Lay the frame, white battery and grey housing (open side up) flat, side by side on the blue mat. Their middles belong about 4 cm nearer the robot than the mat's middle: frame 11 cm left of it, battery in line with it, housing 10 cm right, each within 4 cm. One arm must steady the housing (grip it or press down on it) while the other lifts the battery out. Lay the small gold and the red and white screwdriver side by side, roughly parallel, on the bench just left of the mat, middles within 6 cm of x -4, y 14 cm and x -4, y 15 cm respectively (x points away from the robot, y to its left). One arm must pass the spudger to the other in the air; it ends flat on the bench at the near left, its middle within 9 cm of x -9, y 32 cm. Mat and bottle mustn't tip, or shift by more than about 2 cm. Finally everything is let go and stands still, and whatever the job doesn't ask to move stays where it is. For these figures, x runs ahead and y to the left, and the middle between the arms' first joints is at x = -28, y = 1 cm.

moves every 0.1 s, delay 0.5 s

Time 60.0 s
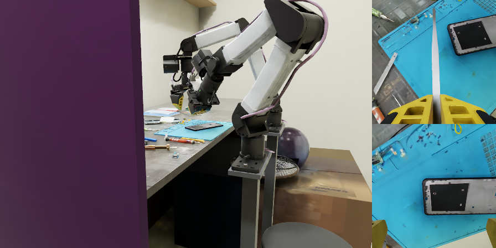C512 R505541530504600499576497564093 L508539490469570564590500544006

R502497502499478504500 L501507465498500497495
R503497502499480503500 L501507468
R503497502499479503500 L502507468499501498495
R502496501499478504500 L502507468500502498495
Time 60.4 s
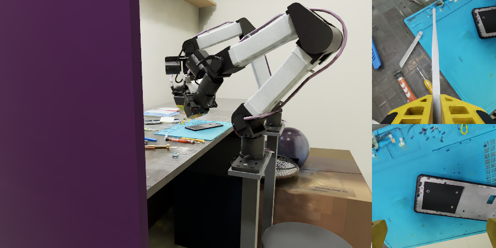C512 R507542531504600499563498577093 L503541477463571560585500553006

R503497501499480504500 L502505472500502498495
R503497501499479504500 L502504472501502499495
R502497501499478504500 L501503472501503499495
R501497501500480503500 L500502475502502499495
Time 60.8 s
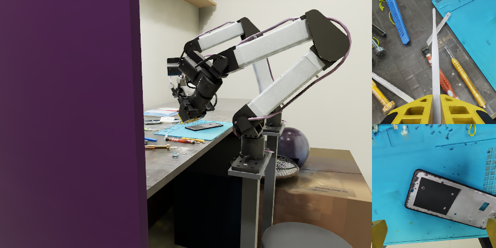C512 R509543531505600499548498588093 L499542465459573555581501559006

R502497501500479503500 L498500475502503500495
R503498501499478503500 L495494474503503503495
R503497501499480503500 L492491476503502504495
R503497501499479503500 L491492475503501505495
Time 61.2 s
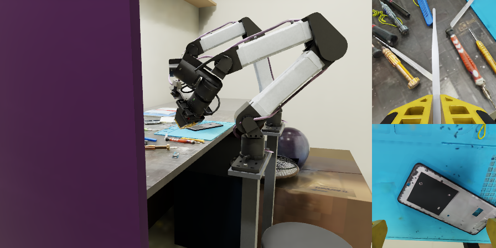C512 R511544531504600499533499594093 L497544453455574551576502565006

R502498501499478504500 L491494475503501505495
R502498501499480504500 L491493476503500505495
R503498501499479503500 L489496475503499505495
R502498501499477504500 L487498474503497506495
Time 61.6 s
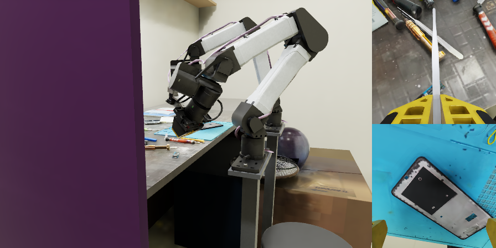C512 R513545531505600500513500599093 L494548439454576546570499571006

R502498501499480503500 L488497477503497506495
R503498501499479503500 L488500480502500507495
R502498501499479503500 L488501484501502507495
R502498501499480503500 L489503487502503506495
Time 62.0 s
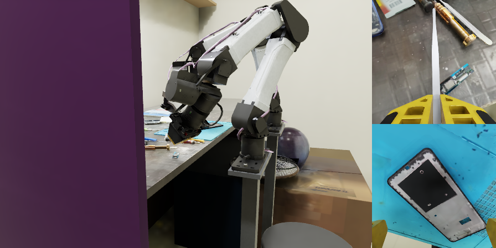C512 R514546532504600500495501600093 L492550430452576545567498574006

R502498501499480503500 L490502492502503506495
R501498500499481503500 L491501496502503506495
R502498500499483503500 L493500498502503506495
R501497500499485503500 L495500500502502505495
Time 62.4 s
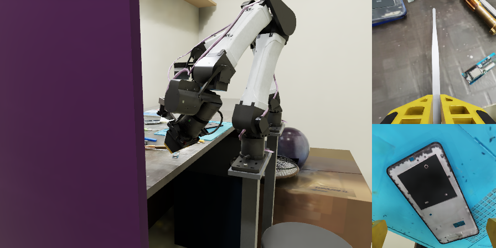C512 R516548532504600500476501597093 L490554422449575542562498578006

R501497500499485503500 L497501502503502504495
R501498500498484503500 L499503504504502503495
R502498500498483503500 L501505506505502502495
R502498500498484503500 L502505506505501501495
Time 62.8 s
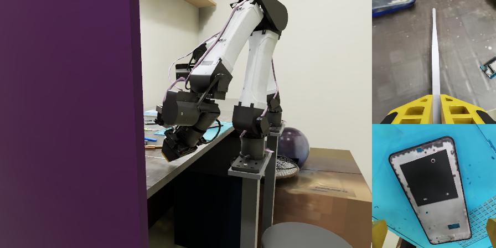C512 R517549532504600500460501592093 L488558419449575542564500577006

R500497499498488503500 L503503506504501500495
R499496499499493503500 L504502505503500499495
R498495499499496502500 L505501505503500499495
R499495499499497502500 L506501506503500498495
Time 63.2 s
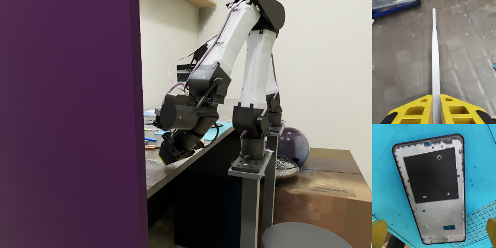C512 R519550533504600501448501585093 L486559418447573542564502577006

R499495498498497502500 L506501506503501498495
R499495498498498502500 L506501506503500498495
R499496498 L506500505503500498495
R499497498 L505500505503500498495
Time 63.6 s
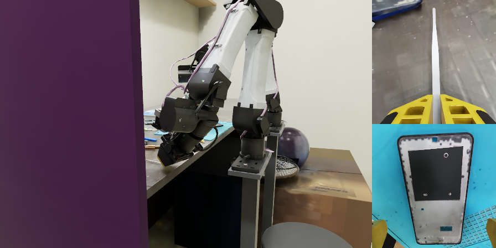C512 R519550533503600501442501581093 L486560418445572543564503576006

L505500503
L503500502
L502500501
hold
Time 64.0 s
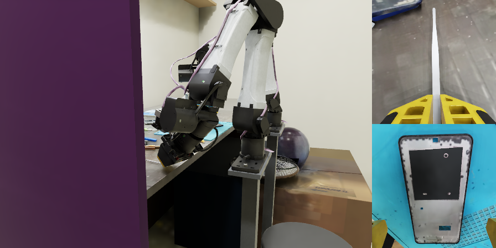C512 R519549533502600501440500580093 L486560418445572543564503576006

hold
hold
hold
L500500499499501500519
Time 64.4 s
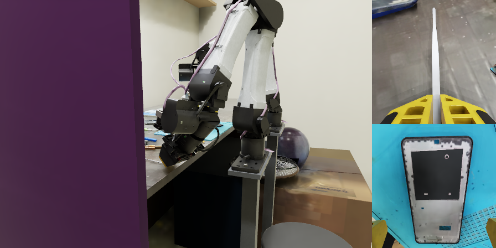C512 R519549533502600500440501580093 L487560419446572545564500577006

L500500499499500500519
L499499499499500501514
L498499498
L498499498
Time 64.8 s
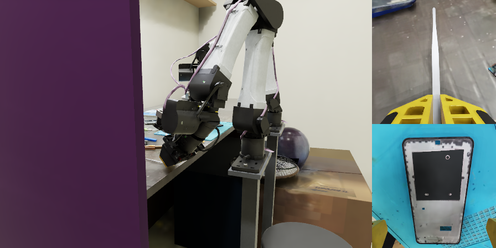C512 R519549532502600499440502580093 L487560419447572545564500577006

L498499498
R500503501 L497490498
R500506501 L497480499
R500509501 L494469507500502501500
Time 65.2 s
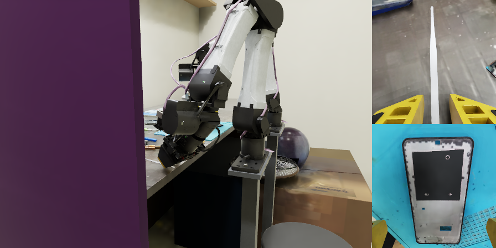C512 R519549532502600499440502580093 L488560420447572545565499576023

R501511500 L491462515501503500500
R502511500 L492469517502503499500
R502511501 L491478527504504497500
R502512501 L490487534504505495500
R503513501 L486488537504505496500
